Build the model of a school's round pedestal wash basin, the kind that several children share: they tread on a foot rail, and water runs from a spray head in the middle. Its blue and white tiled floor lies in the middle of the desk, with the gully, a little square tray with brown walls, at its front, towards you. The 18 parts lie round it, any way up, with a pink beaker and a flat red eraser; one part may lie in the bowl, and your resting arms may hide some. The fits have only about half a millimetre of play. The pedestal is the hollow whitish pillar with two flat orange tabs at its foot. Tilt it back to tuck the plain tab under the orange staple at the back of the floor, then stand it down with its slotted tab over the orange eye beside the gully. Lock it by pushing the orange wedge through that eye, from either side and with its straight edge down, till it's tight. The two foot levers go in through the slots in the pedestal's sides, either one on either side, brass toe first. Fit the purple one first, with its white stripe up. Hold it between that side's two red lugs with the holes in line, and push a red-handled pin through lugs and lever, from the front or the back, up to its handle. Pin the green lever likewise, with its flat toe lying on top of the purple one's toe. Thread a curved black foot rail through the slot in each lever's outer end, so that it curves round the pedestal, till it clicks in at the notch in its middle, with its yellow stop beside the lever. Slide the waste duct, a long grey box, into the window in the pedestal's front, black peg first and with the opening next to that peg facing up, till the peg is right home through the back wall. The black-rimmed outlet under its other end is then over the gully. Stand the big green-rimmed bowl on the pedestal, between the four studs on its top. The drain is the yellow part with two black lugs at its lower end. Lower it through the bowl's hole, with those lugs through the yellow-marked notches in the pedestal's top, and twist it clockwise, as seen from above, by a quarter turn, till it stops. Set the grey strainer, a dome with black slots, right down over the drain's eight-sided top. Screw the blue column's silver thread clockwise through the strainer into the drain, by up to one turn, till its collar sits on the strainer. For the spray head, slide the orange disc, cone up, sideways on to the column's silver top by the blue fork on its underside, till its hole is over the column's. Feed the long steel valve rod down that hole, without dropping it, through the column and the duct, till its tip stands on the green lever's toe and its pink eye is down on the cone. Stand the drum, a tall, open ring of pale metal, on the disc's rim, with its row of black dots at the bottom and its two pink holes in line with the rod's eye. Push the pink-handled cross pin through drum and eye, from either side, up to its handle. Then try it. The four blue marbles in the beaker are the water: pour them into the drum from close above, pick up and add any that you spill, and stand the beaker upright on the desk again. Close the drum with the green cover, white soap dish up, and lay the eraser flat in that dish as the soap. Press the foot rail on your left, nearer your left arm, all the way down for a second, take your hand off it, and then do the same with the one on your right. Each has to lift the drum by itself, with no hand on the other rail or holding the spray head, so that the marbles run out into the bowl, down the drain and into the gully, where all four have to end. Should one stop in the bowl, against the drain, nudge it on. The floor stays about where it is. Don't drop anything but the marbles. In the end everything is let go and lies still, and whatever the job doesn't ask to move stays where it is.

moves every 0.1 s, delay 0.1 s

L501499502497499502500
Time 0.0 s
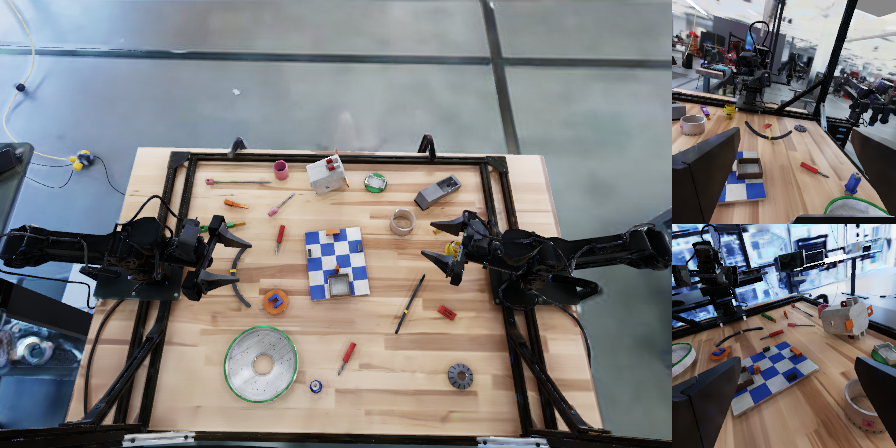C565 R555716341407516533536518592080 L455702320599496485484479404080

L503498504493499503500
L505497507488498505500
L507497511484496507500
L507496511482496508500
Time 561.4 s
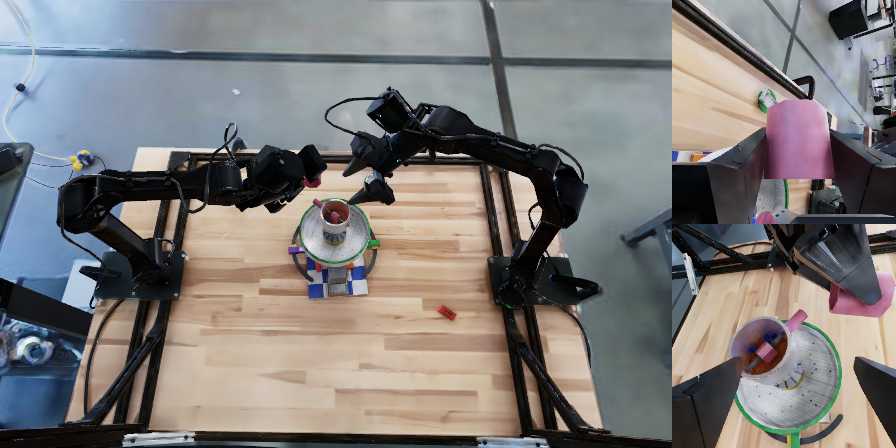C565 R508692359430567476489523597079 L490698374554560559564425519040

R500489492505508497500 L494511508490499498490
R500489491505508497500 L495511507490499498490
R500493495504504498500 L497507505494500499490
R500494496504504498500 L497506504494500499490
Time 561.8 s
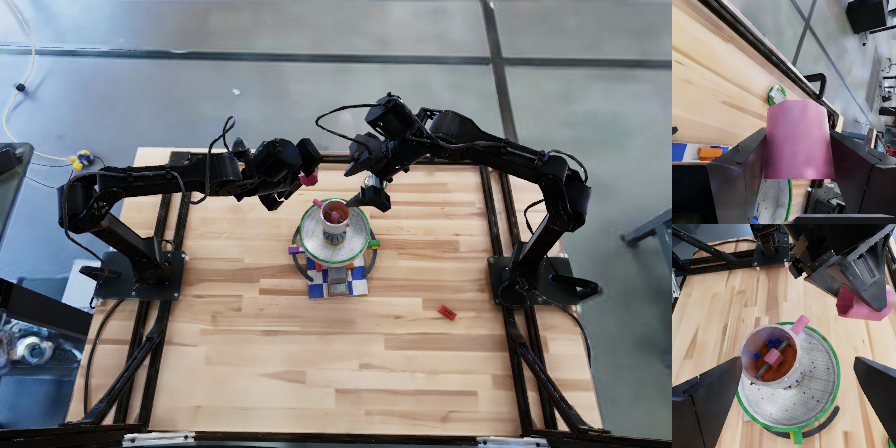C565 R508687356431571487499517599079 L488702376554567551562427530040

R500494495504506497500 L495509506492499499490
R500491493505507497500 L494512507490498499490
R501492494504506497500 L495511506491498499490
R500495495503505498500 L494510506491498499490
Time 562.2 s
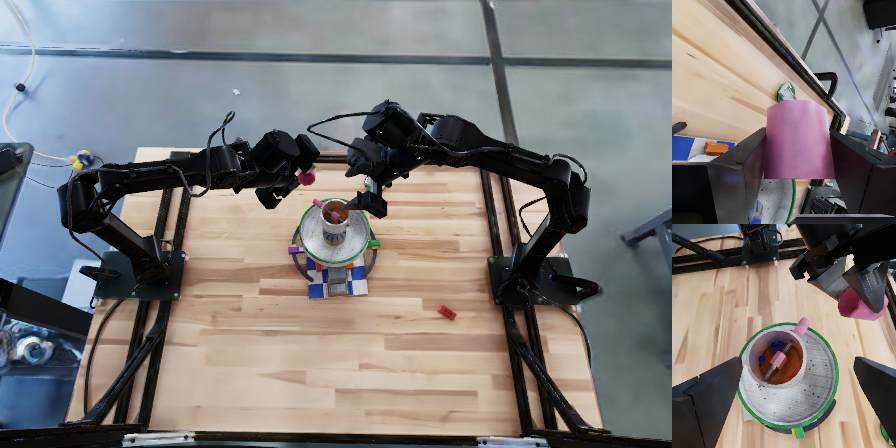C565 R508684353433574496506511599079 L486706379554572544561431539040

R499498496502505499500 L494510506489498498490
R498499497502504499500 L494512506488498498490
R499499497502503499500 L496509505491499498490
R499499499 L495508504492499498490
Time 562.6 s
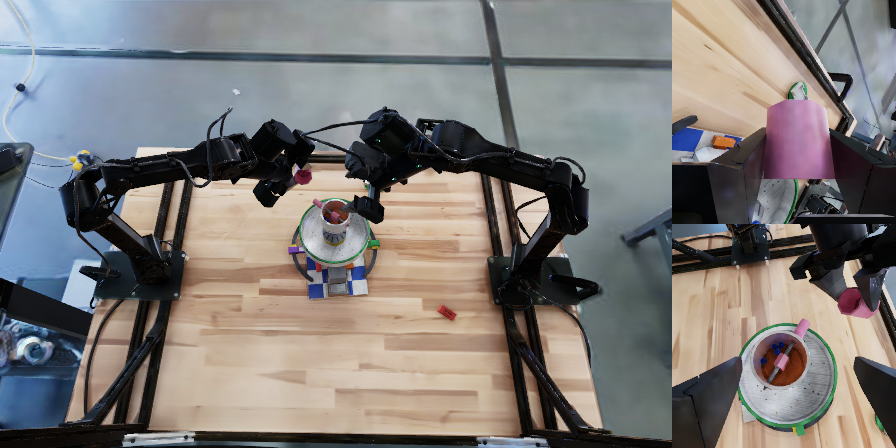C565 R507684352434575502511507599079 L483711381554576535558436550040

L494510504490498498490
L493512505488498498490
L496508503492499498490
L496508503491498498490
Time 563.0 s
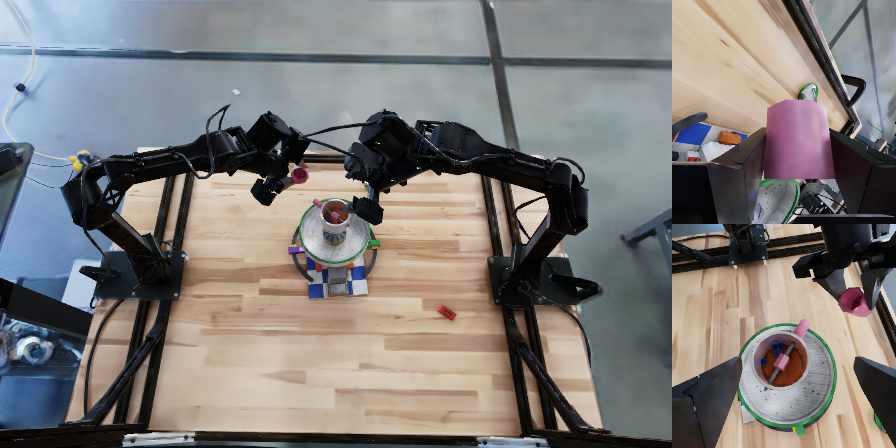C565 R507684352434575503512507599079 L481715383555579526556442560040

L495510504489498498490
L494511505487497497490
L494510505487497497490
L494512504487498497490
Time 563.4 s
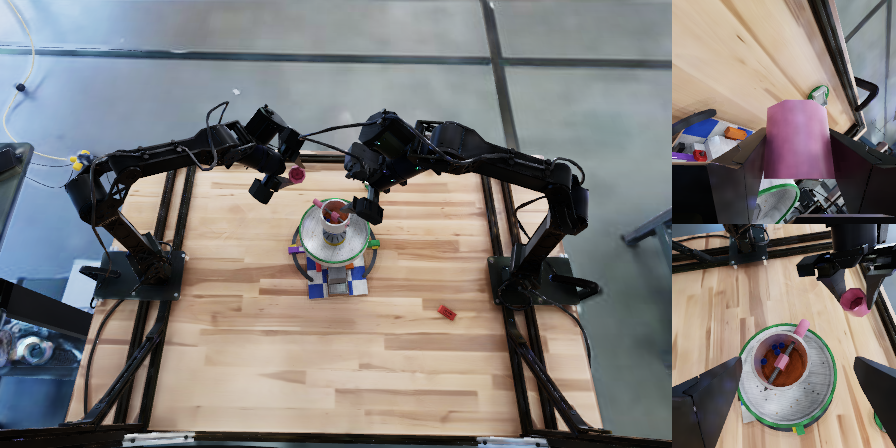C565 R507684352435576503512507599079 L479719385556581515552451570040

L494510504488498497490
L494511504488497497490
L494511504487497496490
L495511503488497497490
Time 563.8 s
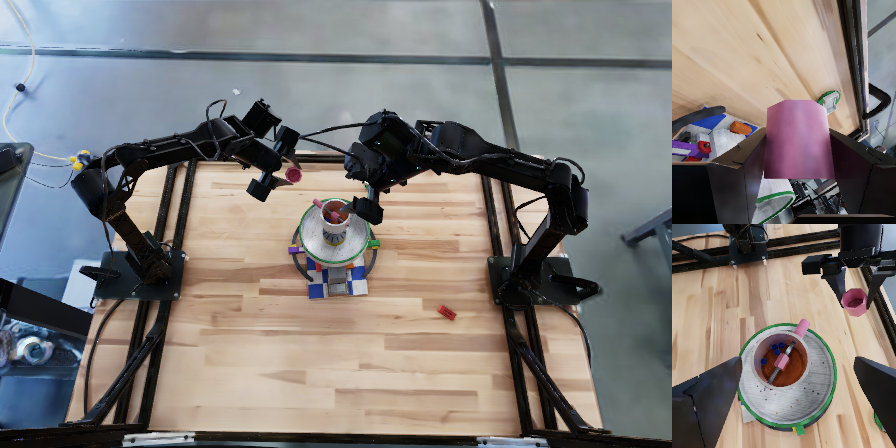C565 R507684352435576503512507599079 L476724387559581503547462580040

L495511503488498497490
L496512503488498497490
L495512503487497496490
L496512502489498497490
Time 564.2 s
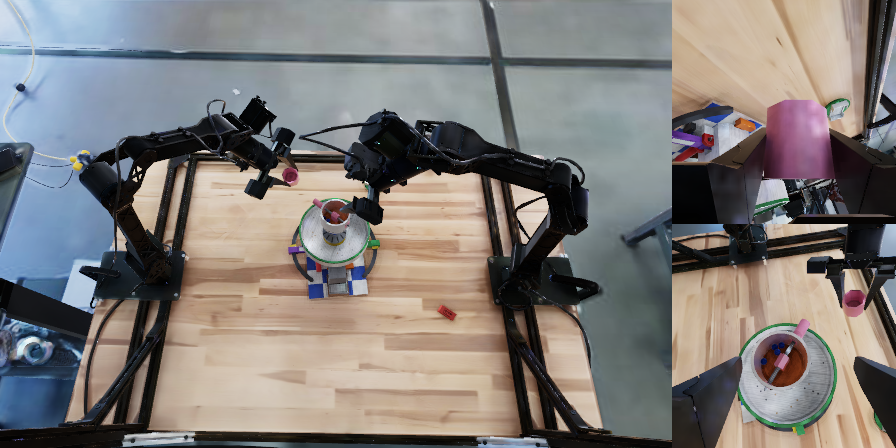C565 R507684352435576503512507599079 L474729388562578492543475587040

L497513501489498498490
L498514502490498498490
L498512502491499498490
L498512501493499498490
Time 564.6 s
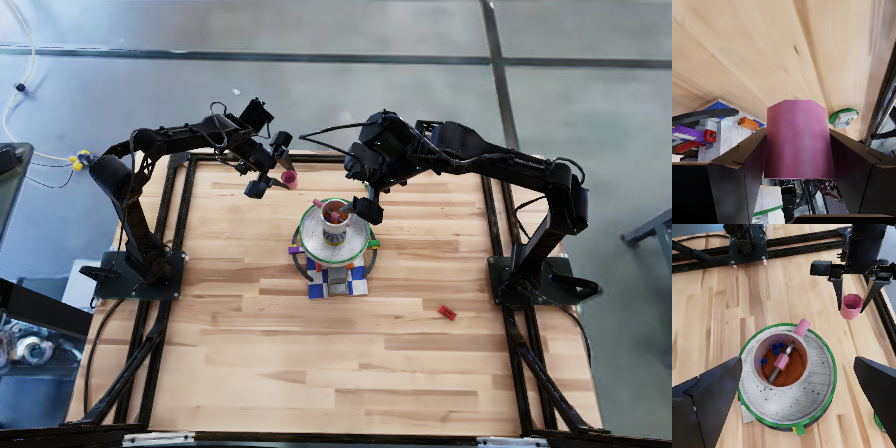C565 R507684352435576503512507599079 L473735388564575483540487591040

L499513501493499499490
L499515499493499499490
L499513500493499499490
L499507500496500499490
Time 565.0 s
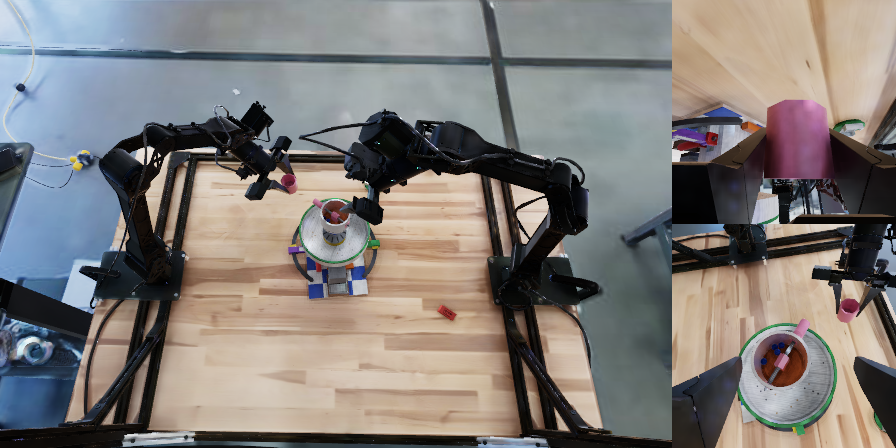C565 R507684352435576503512507599079 L472740388565572477539495592040

L500506500498500500490
L500509500498500500490
L500510500
L500509499498500500490
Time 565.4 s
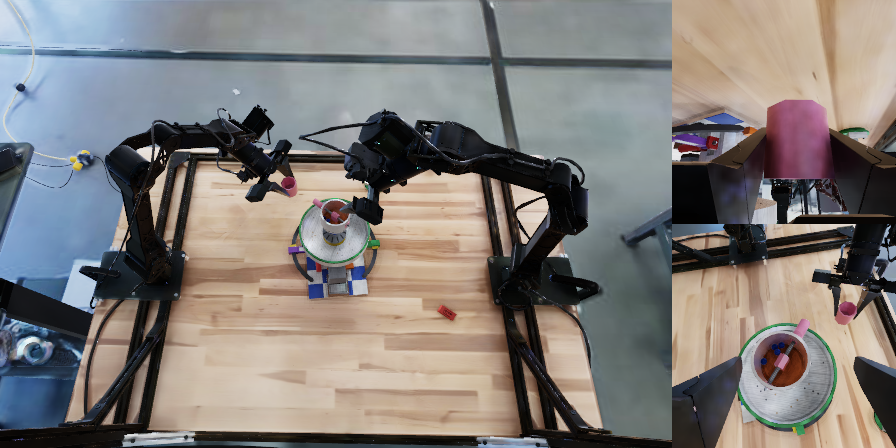C565 R507684352435576503512507599079 L472744388565572474538498592040

L501506499
L501506500
L500506500499500500490
L500506500
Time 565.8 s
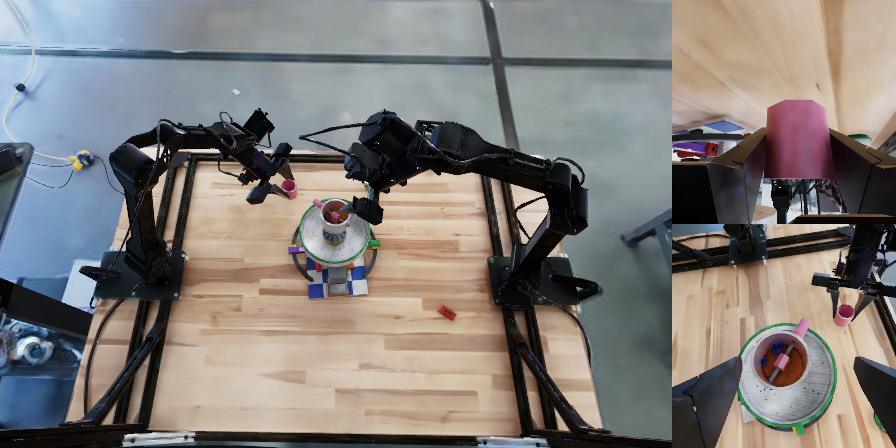C565 R507684352435576503512507599079 L472746388565572473539499592040

L500506500
L500505500
L500504500
L500504500
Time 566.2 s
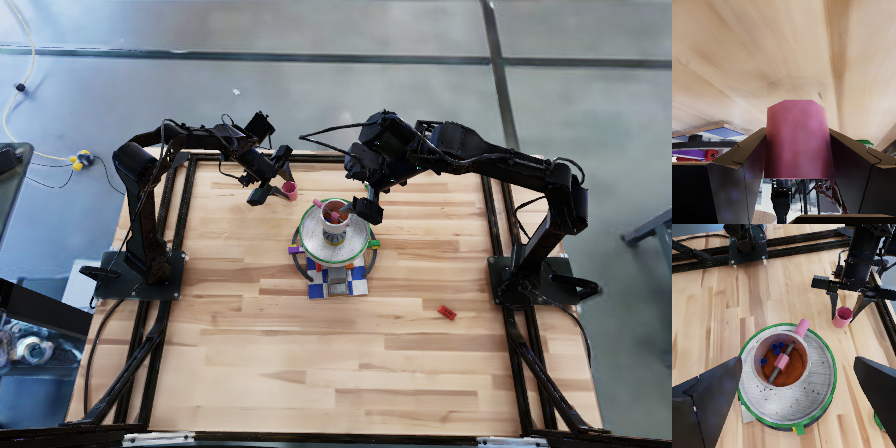C565 R507684352435576503512507599079 L472748388565571473538500592040

L500504500
L500505500
L500505500
L500505500
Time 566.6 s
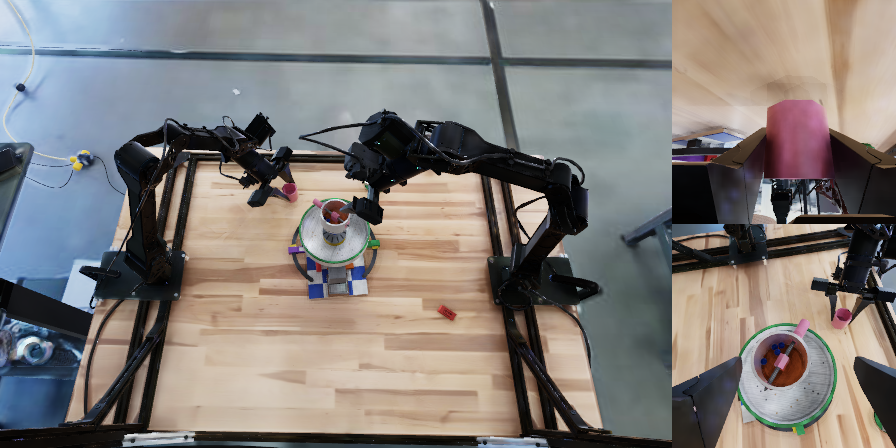C565 R507684352435576503512507599079 L472750388565571473538500592040

L500504500
L501504501
L500504500
L500505500
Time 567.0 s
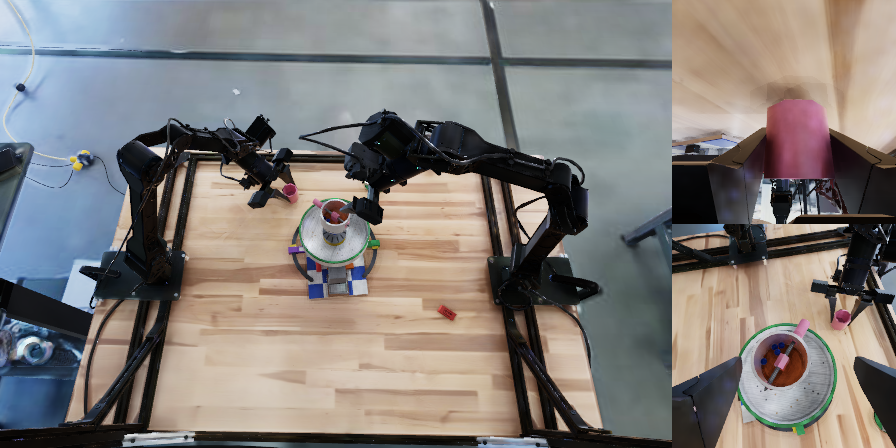C565 R507684352435576503512507599079 L472752388565571473538500592040

L500502500
hold
hold
hold
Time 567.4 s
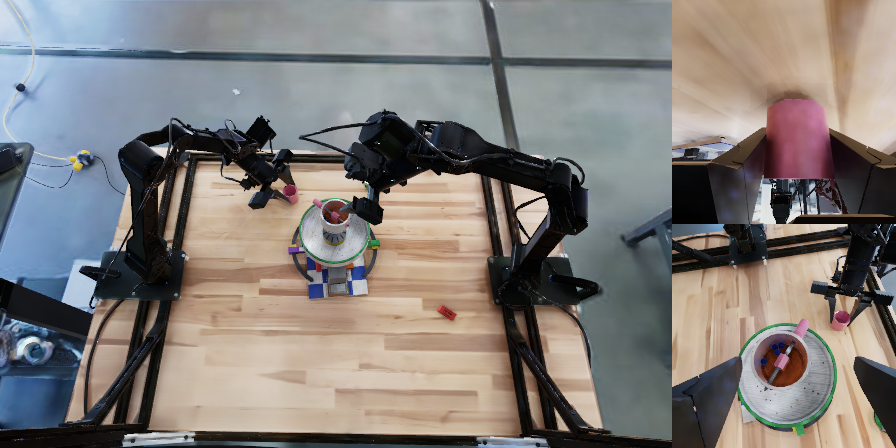C565 R507684352435576503512507599079 L472753388565571473538500592040

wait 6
L500502499
L500505499
L500504499499501500490
L500505499
L500504500
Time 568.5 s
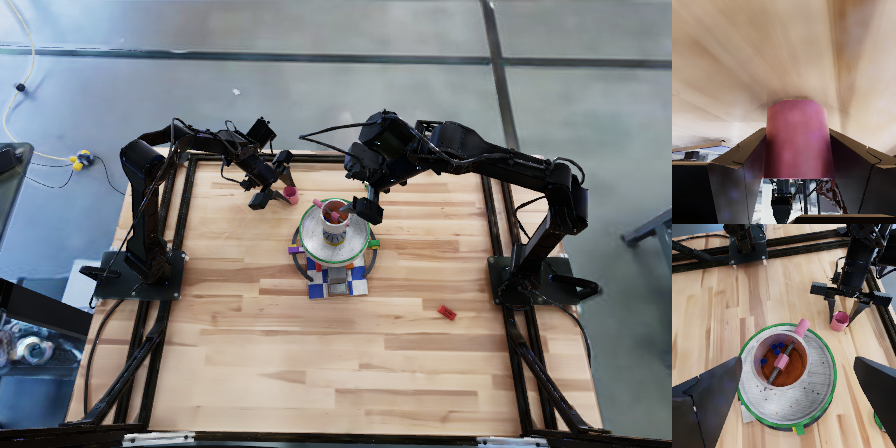C565 R507684352435576503512507599079 L472754387564571472539501592040

L500503500
L500500500
hold
hold
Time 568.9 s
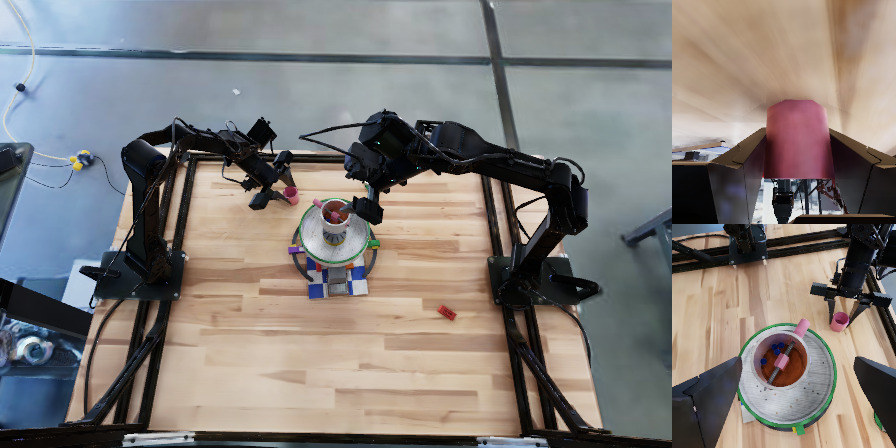C565 R507684352435576503512507599079 L472754387565571472539500592040

hold
R503503503 L500500501501500500516
R507505506 L500500500500500500516
R508507509500500501500 L500500500500500500514
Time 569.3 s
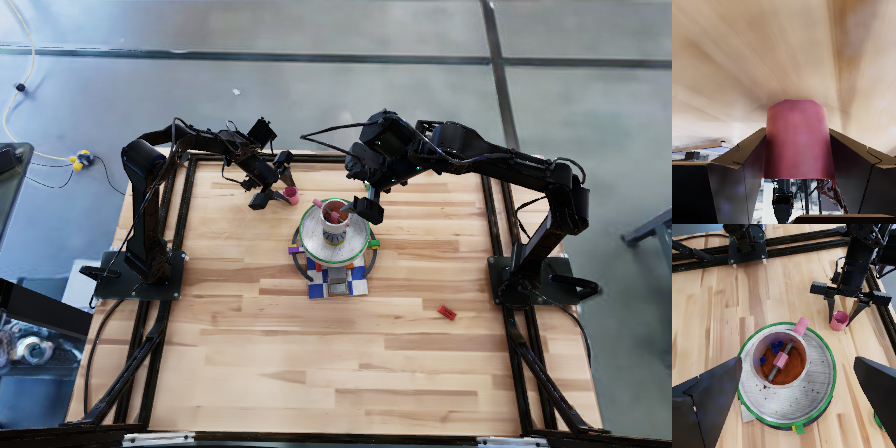C565 R508685353435576503513507599079 L472754388565571472539500592052

R507509510
R507509510500501501500
R507509510
R505507507
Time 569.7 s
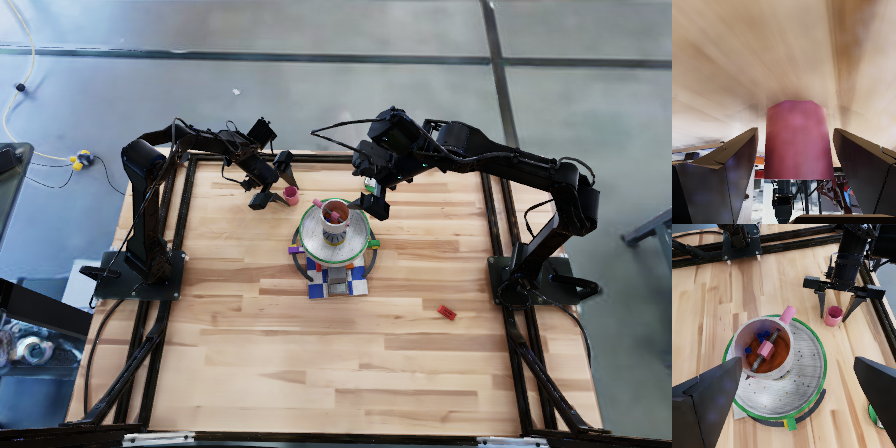C565 R511688357434575503514507599079 L472754388565571472539500592054

R504507507 L499499500
R504508508500501501500 L498498501
R505510510 L497497501
R506510510 L497496502
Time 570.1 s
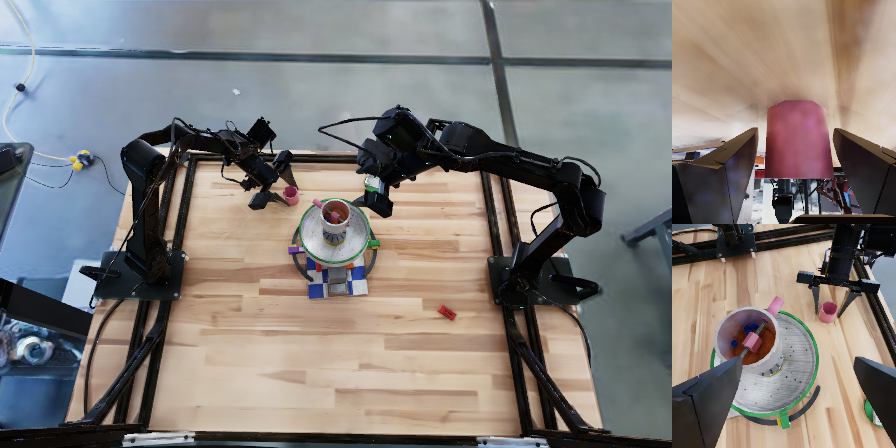C565 R513691360433574504514508599079 L472754388564571472539501592054

R506509510501501500500 L496496501
R505508509 L497496502
R504509508 L495494502
R504510509500501499500 L493492502
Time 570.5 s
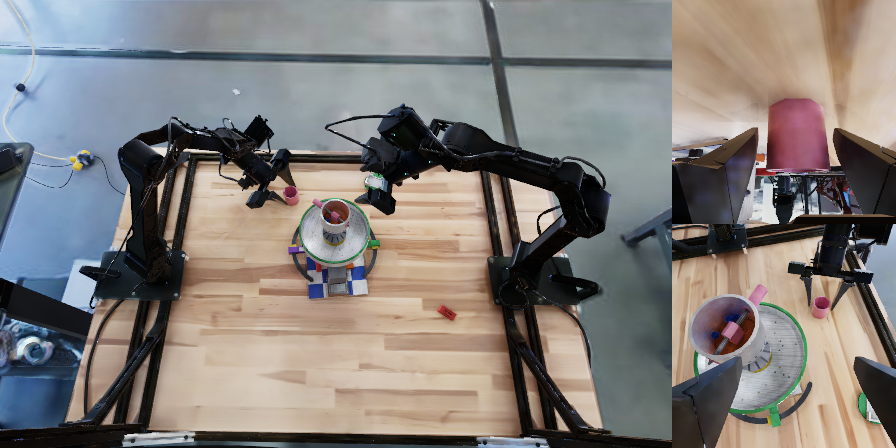C565 R516695364433574505515507599079 L470752388564571472539501592054

R505511510 L492490503
R505511510501501499500 L492490503
R505511509 L492489504
R505510509 L491490504
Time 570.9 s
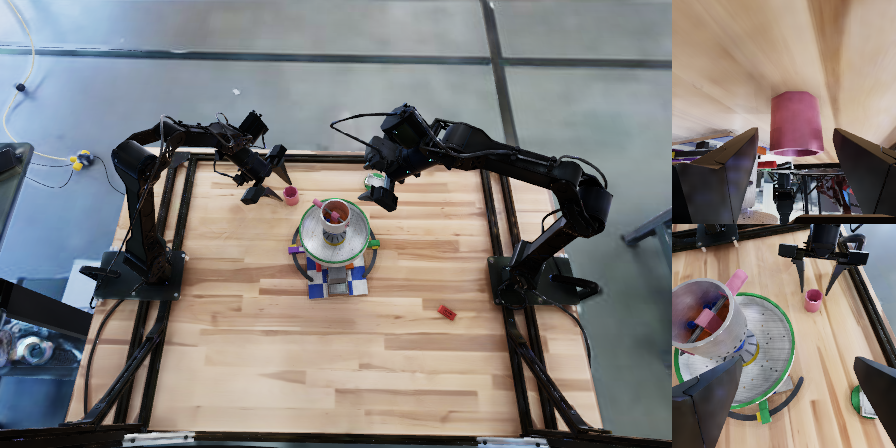C565 R518699367434575507517506598079 L467749389564571472539501592054

R503507507500501500500 L495493503501500499500
R503508507 L498494500503501499500
R504509508500501499500 L498494498505502499500
R505512509 L499493497505502500500
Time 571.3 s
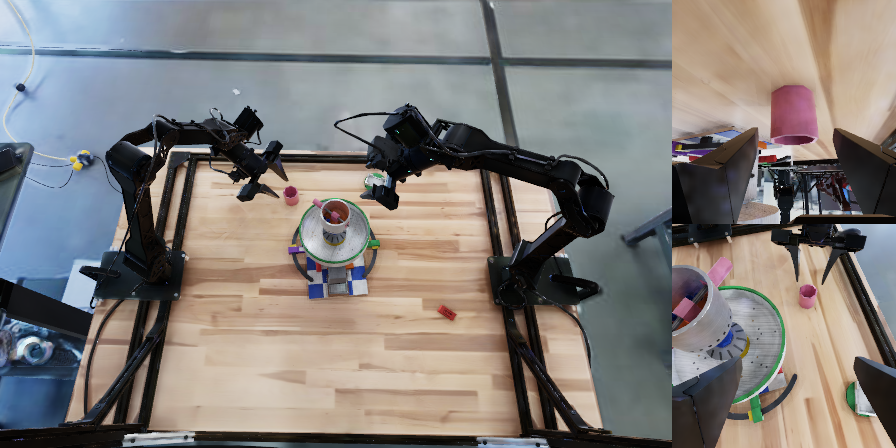C565 R520702370435575507518506598079 L465746390565571473540497591054

R505511510501501499500 L498493498505501500500
R504511509 L499493498505501499500
R504511509501501499500 L499493497505502499500
R503508506 L499495498503502500500
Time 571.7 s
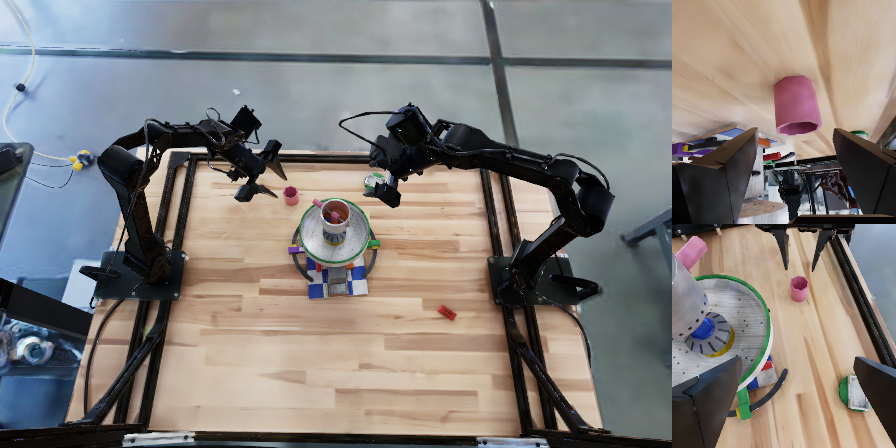C565 R522707374436576509519505598079 L465743389565572477542491590054

R504508507500501499500 L500496498504501500500
R505510508 L501496496505501499500
R505512510500502499500 L501495495506502499500
R505512509 L501495494506503500500
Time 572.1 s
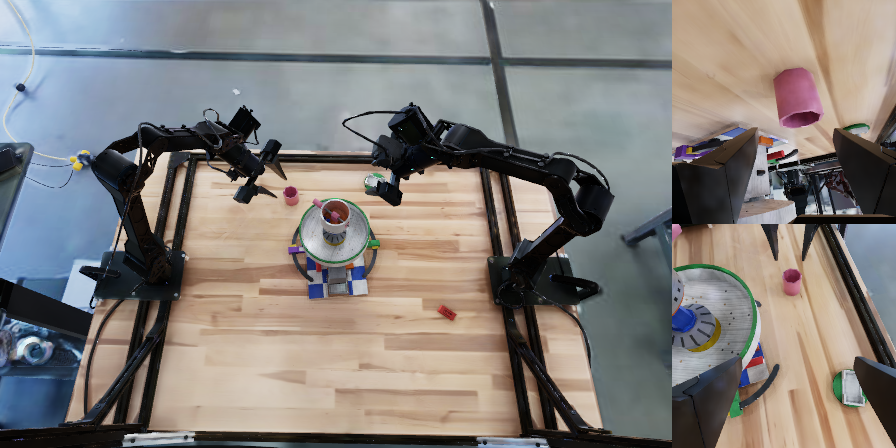C565 R524710377437577510521505598079 L465742387565573480544485588054

R505511509501501499500 L501495496507502500500
R505511509 L502495496507502500500
R503507506500501499500 L501497496504501500500
R503508506500501499473 L500497497504501500500
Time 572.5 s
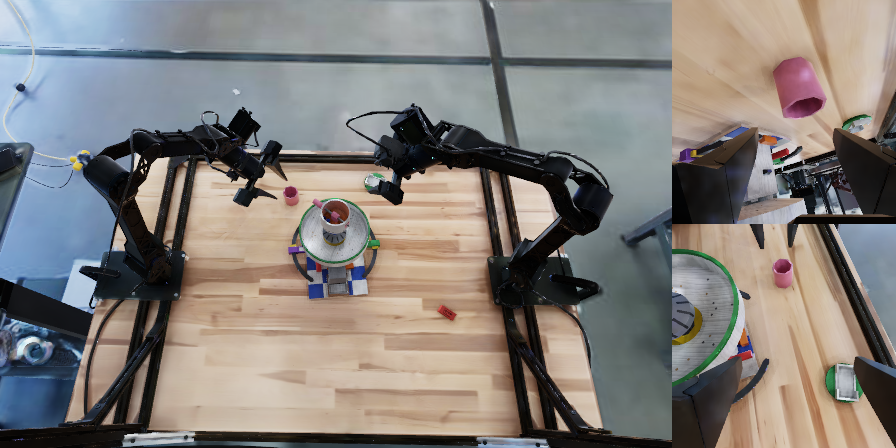C565 R526714380438578511522504597079 L466740386565574484547477586054

R505510507500501499473 L501497495505502500500
R505512508500501498482 L502495495506503500500
R506512509 L502495495506503499500
R505511509500501499500 L501495495506502499500
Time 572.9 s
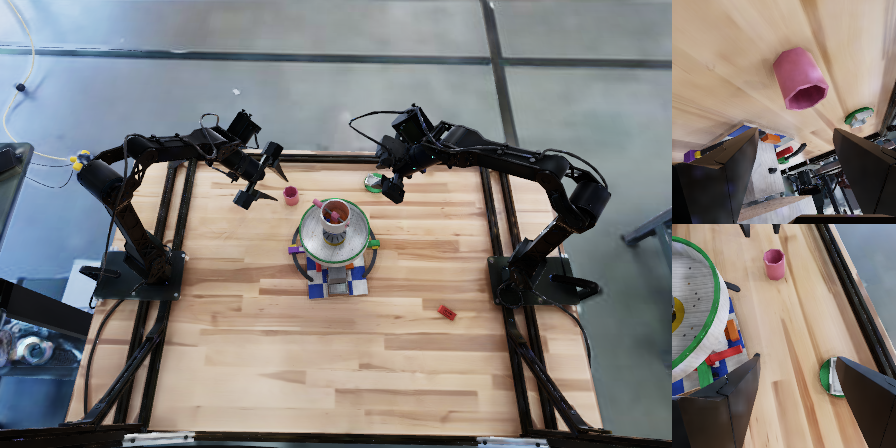C565 R527718383440579512524504597052 L466738384565575488549471582054

R506512509500501498500 L501495495506502500500
R504508506 L501497496505502500500
R504508505500501499500 L501498496505501500500
R505509507 L501497495506502500500
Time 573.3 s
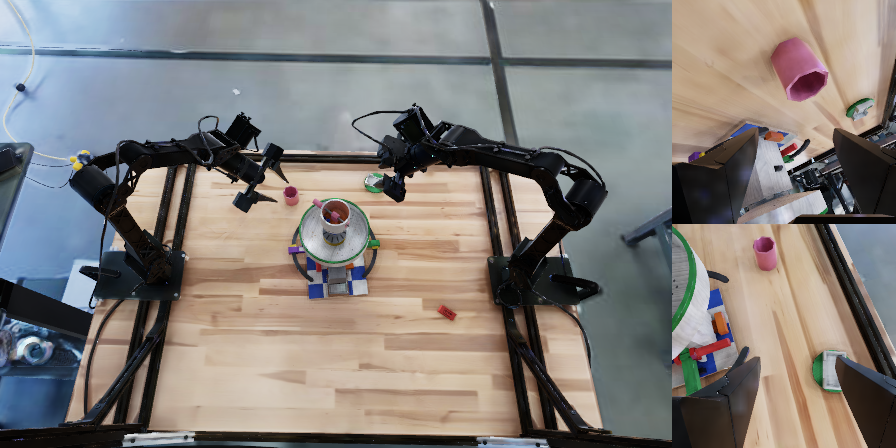C565 R529722385441580512525503597052 L467737382565575492551465579054

R506513509500502498500 L502495495506502500500
R506513509 L502495494506502500500
R506512508500501498500 L501496494507502500500
R506511507 L501496495506502500500
